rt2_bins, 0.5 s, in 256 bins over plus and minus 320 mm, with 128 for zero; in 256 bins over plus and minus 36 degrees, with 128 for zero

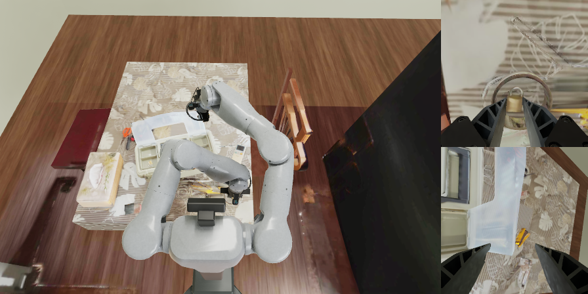R 588 77 337, 40 37 -84, 83 23 50, 54. L 283 -105 32, 1 1 -100, 0 100 1, 19. Camera -165 -40 1253, 52 0 -86, 1 -100 0

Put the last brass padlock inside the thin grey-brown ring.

0 128 128 128 128 128 128 78 128 128 123 128 128 128 143
